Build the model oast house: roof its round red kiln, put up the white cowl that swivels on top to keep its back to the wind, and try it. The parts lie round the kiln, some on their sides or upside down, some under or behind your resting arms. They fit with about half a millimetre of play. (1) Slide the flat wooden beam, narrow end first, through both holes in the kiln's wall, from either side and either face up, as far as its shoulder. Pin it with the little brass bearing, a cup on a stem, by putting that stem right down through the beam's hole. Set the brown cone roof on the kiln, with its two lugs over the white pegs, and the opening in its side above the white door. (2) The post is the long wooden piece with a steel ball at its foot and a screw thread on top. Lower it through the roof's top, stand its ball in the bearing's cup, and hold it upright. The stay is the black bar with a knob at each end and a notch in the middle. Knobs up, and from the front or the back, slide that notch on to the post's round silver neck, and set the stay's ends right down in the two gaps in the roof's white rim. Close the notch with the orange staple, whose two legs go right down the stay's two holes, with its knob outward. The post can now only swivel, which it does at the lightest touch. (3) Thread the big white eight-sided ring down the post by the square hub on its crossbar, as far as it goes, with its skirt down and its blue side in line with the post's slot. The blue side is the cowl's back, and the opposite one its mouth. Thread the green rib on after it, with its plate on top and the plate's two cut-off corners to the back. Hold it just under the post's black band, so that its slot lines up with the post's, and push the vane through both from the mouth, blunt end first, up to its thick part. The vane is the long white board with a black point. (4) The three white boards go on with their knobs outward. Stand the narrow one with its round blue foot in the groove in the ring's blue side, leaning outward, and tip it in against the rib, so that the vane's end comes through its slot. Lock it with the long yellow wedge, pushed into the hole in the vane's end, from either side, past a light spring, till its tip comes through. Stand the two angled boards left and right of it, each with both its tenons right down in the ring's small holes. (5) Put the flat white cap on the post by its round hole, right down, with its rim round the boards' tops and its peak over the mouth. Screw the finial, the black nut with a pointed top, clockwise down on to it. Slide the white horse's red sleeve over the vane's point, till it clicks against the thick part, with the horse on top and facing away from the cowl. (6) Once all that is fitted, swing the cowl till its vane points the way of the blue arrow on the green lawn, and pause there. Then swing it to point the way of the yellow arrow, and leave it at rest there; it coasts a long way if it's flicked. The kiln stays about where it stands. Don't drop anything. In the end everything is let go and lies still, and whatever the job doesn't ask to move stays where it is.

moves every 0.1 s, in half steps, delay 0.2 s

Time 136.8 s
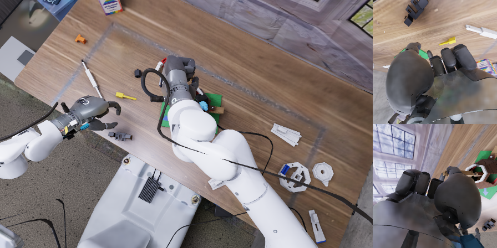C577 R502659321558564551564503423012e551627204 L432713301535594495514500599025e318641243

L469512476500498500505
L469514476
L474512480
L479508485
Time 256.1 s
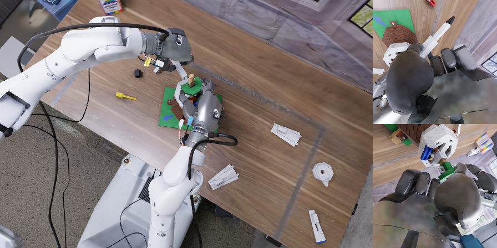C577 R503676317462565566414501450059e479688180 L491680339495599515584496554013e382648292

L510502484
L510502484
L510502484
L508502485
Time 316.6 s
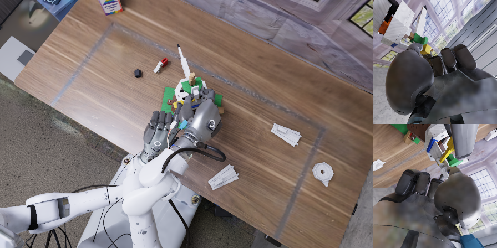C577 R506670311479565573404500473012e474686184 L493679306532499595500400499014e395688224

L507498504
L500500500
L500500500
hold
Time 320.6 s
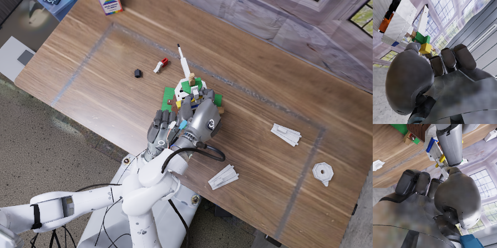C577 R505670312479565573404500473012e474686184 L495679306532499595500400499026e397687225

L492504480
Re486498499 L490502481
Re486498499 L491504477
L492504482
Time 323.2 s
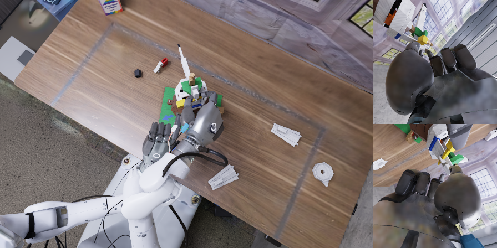C577 R507666306479566572404501472024e475687181 L492679297532499595500400499026e393688218

R510506457488484471500e542510442
R508524459487482468500
R507524461487482466500
R509524461487482466500
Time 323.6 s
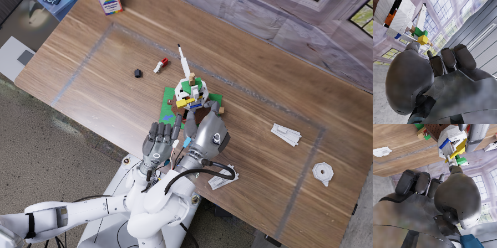C577 R508666297485574565409516461024e483688172 L492679297532499595500400499026e393688218

R507526463487482468500
R509526461487482468500
R507528461487482466500
R509528461489482467500
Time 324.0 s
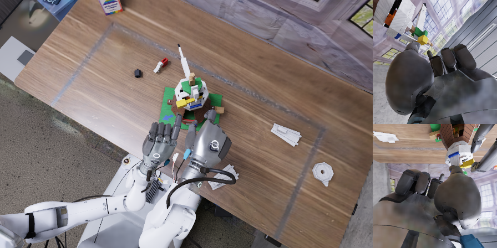C577 R510672289496583556423533446024e497686157 L492679297532499595500400499026e393688218

R505530460487480468500
R508532459487482468500
R507530461487482466500
R505534460487482466500
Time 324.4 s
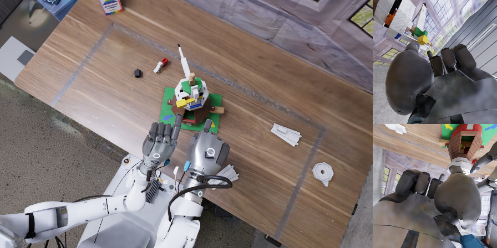C577 R511677283507586550437543435024e507680145 L492679297532499595500400499026e393688218

R505534462487482468500
R505538460485480468500
R505536460485480468500
R505536460487482468500
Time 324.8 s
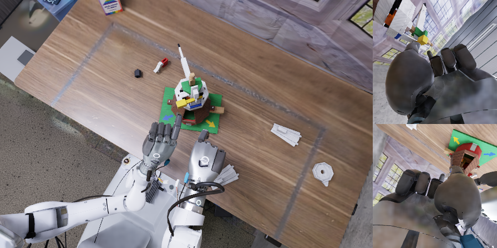C577 R512684275521587544457549424024e516670135 L492679297532499595500400499026e393688218

R505538462487482468500
R505542462485480468500
R507544461485480466500
R505544460487482466500e524448477
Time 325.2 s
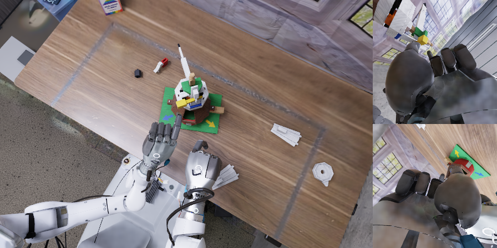C577 R513691268535585540479549415024e524659127 L492679297532499595500400499026e393688218

R503548460485482468500e521452482
R503550460484482470500
R505548460484482470500
R505550460485480468500
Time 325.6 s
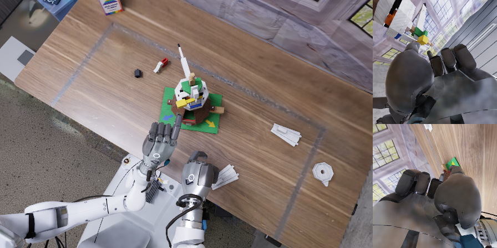C577 R514699261550578538501543410024e529649124 L492679297532499595500400499026e393688218

R505550462485480468500
R505552460485482468500e496482483
R503552460486482470500e487492478
R506554458486484472500
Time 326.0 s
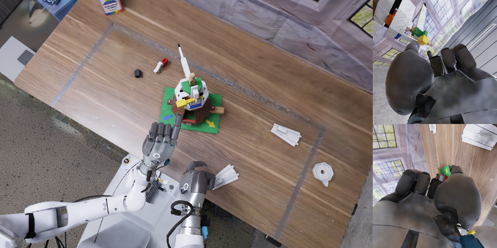C577 R515708254562568539523532408024e533642123 L492679297532499595500400499026e393688218

R507552461486482470500
R503552462486482470500
R500550465487486475500e482506481
R500540471488490481500e474512478
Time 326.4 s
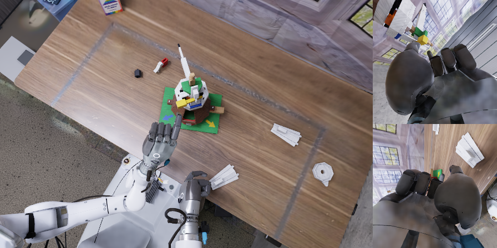C577 R517717247571556543540517410024e531640121 L492679297532499595500400499026e393688218

R503532478491494488500
R503520486496494489500
R501520488496494491500
R499518487495496495500
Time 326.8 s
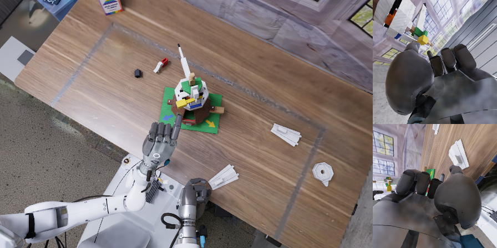C577 R517723242575550544547507412024e529641119 L492679297532499595500400499026e393688218

R500514492497496493500e482508488
R500514492497496493500e481512485
R500518490497496495500
R502512492497496493500
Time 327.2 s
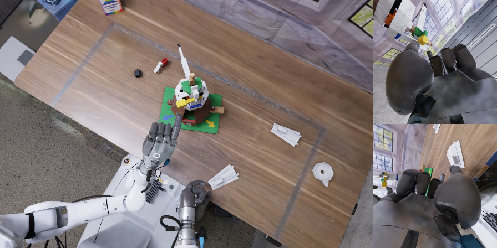C577 R517727240576547545550502414024e528642118 L492679297532499595500400499026e393688218

R499508494
R499504498
hold
hold
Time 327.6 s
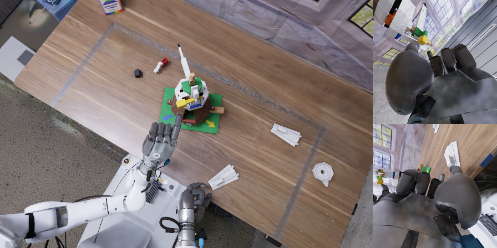C577 R518728239576546546552500414024e527643117 L492679297532499595500400499026e393688218

R519512517
R534520529
R542520530
R530514523
R525514518
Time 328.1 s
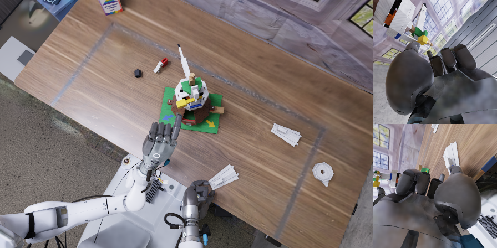C577 R523731243576546546552500414024e527645119 L492679297532499595500400499026e393688218

R519512515
R518510512
R514508511
R512508509
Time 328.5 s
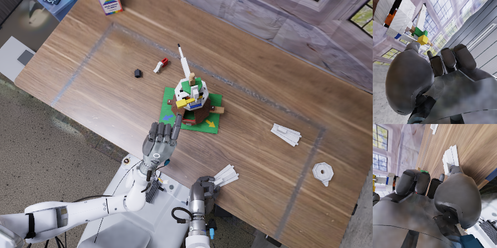C577 R527734246576545546552500414024e527648121 L492679297532499595500400499026e393688218

R511506507
R509508506
R508508508
R508506508
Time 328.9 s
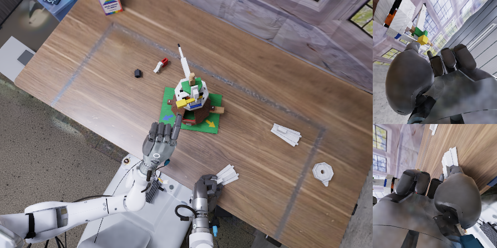C577 R529735247576545546552500414024e527649122 L492679297532499595500400499026e393688218

R505502505501500502474
R500500502501500502474
R500500500500500502491
R498500500500500500491
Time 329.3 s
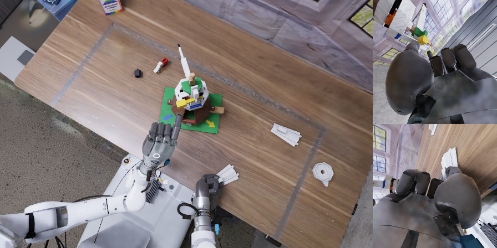C577 R530736248576546546552500414012e527650122 L492679297532499595500400499026e393688218

R498500500500500500491
hold
hold
hold
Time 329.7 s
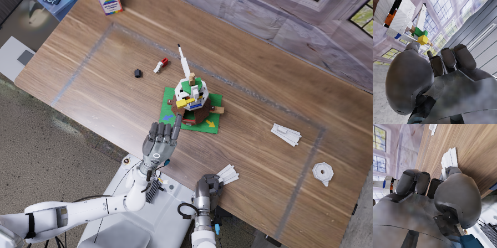C577 R531736248576546546552500414012e527650122 L492679297532499595500400499026e392688218

hold
L501470504498500501500
L503440507493500503500
L501422506494502501500
L500452502
L497452503496502499500
L503442507493502503500
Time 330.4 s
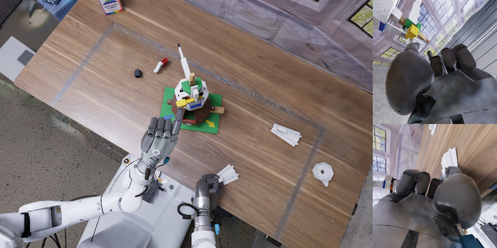C577 R530736248576546546552500414012e527650122 L493668298532502595501400502026e388688218

L498422508494500501500e485500486
L496452507e493500488
L496454509492500500500
L501444513489500504500
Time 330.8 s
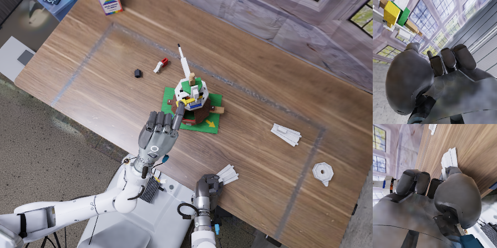C577 R530736248576546546552500414012e527650122 L494656299533506594502400506026e385688217

L497418512492500500500
L496448509
R499470504500500502491 L499434512489502502500
R500440508499502504491 L508410520482502506500
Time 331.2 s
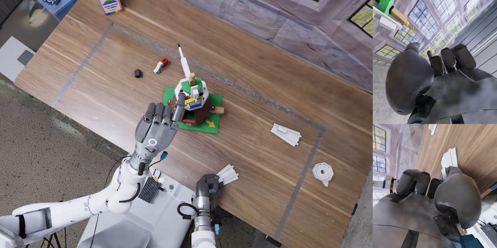C577 R530736248576546546552500414012e528649122 L494645301533513593504401512026e386688217

R499410539497504514491 L502372527479502503500
R494402560494508525491 L503370531474504504500
R496390581498510528491e524506536 L504378536472504506500
R501388586498510528491e524524549 L505386540470504505500
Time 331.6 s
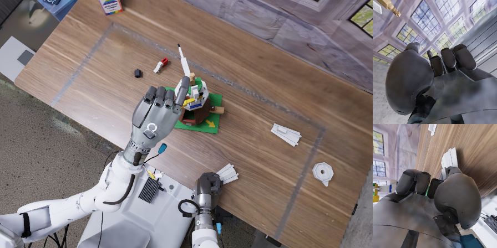C577 R528724252571559539547503412012e532645125 L497630306534532588513405530026e393687220

R503400577498510524491 L506416536472502506500
R509410570502508517491 L503436531479502503500e575466575
R504424561500508518491 L506458528478502505500e557466581
R503430558497508520491 L505466530480502506500
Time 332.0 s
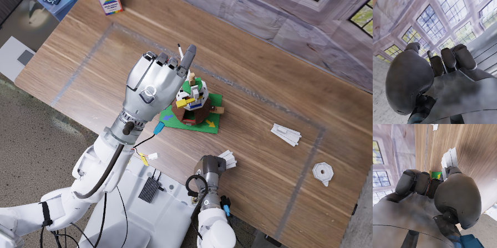C577 R526707265560574531539508408012e537648135 L499616312535553578519415549026e410682230

R507430559498508518491 L508476528480502506500
R507434557498508518491 L507488530480502506500e536462568
R505436557497510520491 L509500531478502507500e524464575
R505434559497510520491 L506506536477502509500
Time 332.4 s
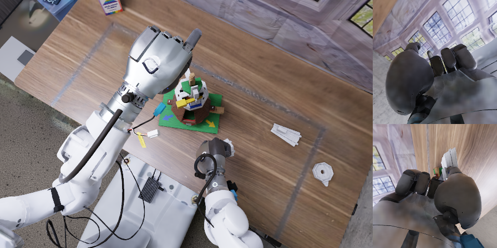C577 R525696274548584525532509406012e542650147 L501613317533566567525425562026e420676242

R503438556497508520491 L507508532478502507500
R505440559497508520491 L505520532478502507496
R503440558497510522491 L509532533476502507500e503474550
R502444554497510520491 L507534530478502507500e494478554
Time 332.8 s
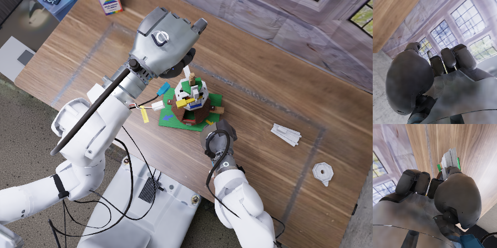C577 R524685284536592518524510403012e545651161 L503617322530578554531438572026e424669251

R502446554497510522491 L504540536477500509500
R501448558496510526491 L508552535473502508500
R502454552497510520491 L507546530478502507500e494482536
R503460550496510518491 L505548530480502508500e487484540
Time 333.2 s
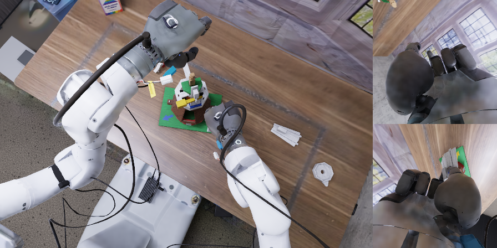C577 R523676294520597513516509402012e547652174 L506627328527588538536454581025e424665258

R497462549495510521491 L504556534477502509500
R499462549497510522491e507474549 L505560530477500509500
R501468549497508522491e509470543 L505560530478500507500
R505474548495510521491 L510562527476504507500e483484539
